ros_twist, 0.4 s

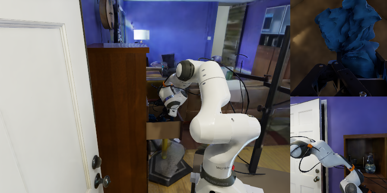R 614 394 -603, 17 57 -80, 95 -31 -2, 54. Camera -618 113 102, 88 29 -37, 31 -95 0

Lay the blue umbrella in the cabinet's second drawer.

twist: {linear: {x: 0.001, y: 0.021, z: -0.023}, angular: {x: 0.00, y: 0.00, z: 0.13}}
gripper: {position: 0.015}
